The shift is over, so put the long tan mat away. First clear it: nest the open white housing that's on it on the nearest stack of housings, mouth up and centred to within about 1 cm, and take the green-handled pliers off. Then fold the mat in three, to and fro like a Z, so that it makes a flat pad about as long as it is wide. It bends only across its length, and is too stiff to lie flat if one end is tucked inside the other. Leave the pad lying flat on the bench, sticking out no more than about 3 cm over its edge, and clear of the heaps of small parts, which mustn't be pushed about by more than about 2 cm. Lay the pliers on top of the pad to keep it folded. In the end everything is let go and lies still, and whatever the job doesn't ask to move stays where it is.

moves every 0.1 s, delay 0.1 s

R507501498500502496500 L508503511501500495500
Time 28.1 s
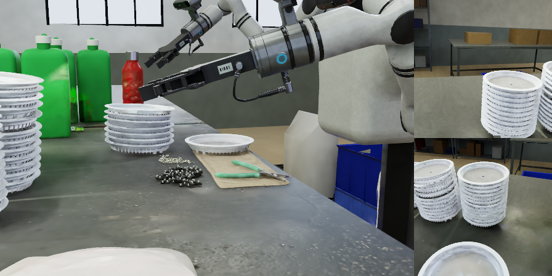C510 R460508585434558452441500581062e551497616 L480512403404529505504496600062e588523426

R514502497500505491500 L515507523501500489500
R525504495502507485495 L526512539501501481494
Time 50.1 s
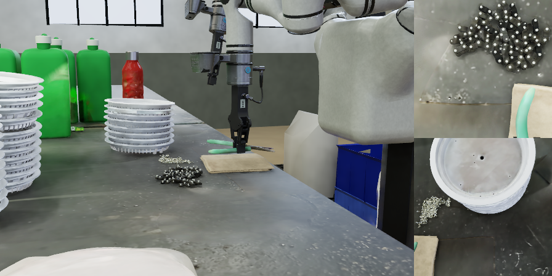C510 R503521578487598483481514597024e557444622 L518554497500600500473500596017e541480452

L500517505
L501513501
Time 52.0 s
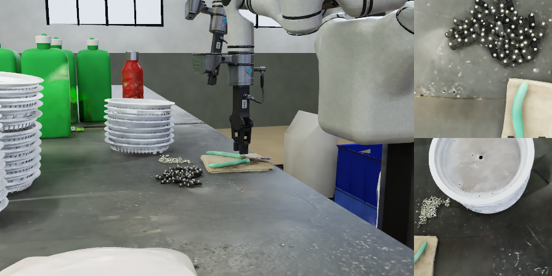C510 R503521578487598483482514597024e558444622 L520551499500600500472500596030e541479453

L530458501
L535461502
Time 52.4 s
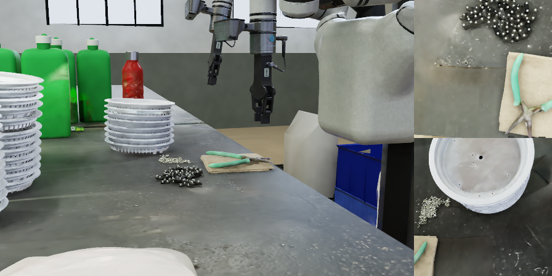C510 R503521578487598483482514597024e558444622 L535533501500600501471500596030e540471453

L517483500e500474497
L506490500
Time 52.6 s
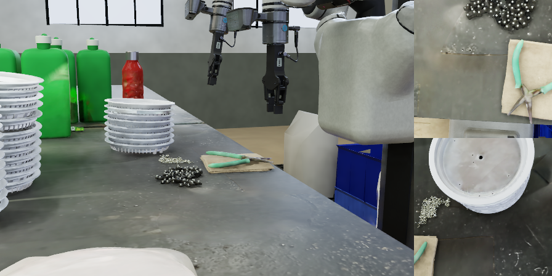C510 R503521578487598483482514597024e558444622 L538531501501600500472500596030e540468453

L501496500
hold
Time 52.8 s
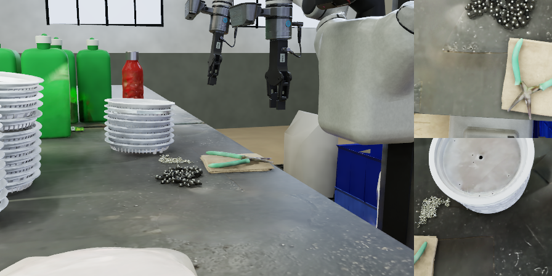C510 R503521578487598483482514597024e558444622 L539529501500600500472500596030e540465453

hold
hold
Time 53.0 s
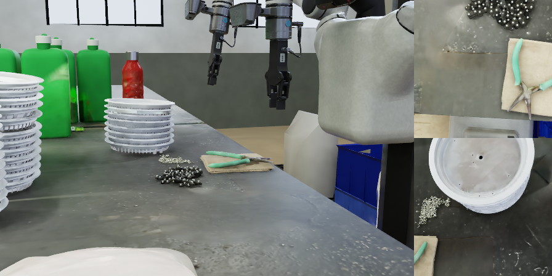C510 R503521578487598483482514597024e558444622 L539529501500600500472500596030e540465453

hold
hold
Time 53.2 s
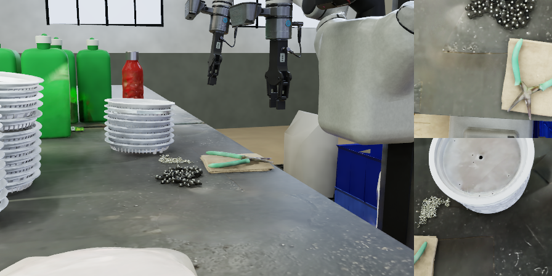C510 R503521578487598483482514597024e558444622 L539529501500600500472500596030e540465453

hold
hold
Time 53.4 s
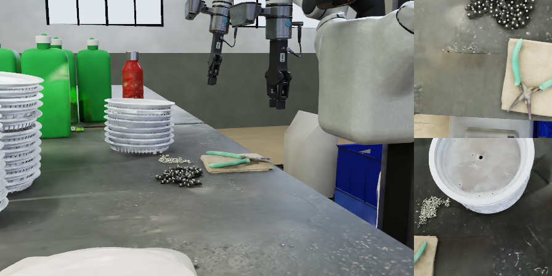C510 R503521578487598483482514597024e558444622 L539529501500600500472500596030e540465453

hold
hold
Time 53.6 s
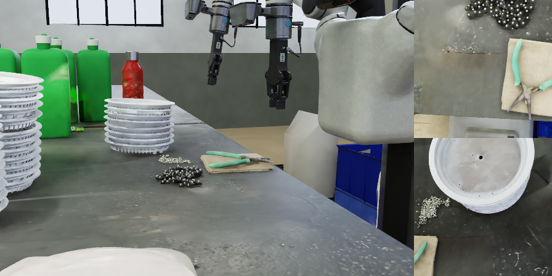C510 R503521578487598483482514597024e558444622 L539529501500600500472500596030e540465453

hold
hold
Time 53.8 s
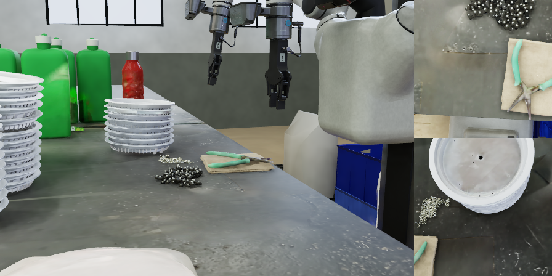C510 R503521578487598483482514597024e558444622 L539529501500600500472500596030e540465453

hold
hold
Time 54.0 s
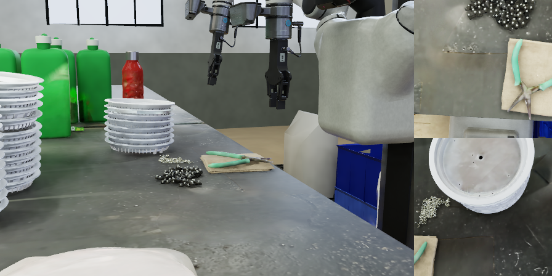C510 R503521578487598483482514597024e558444622 L539529501500600500472500596030e540465453

done
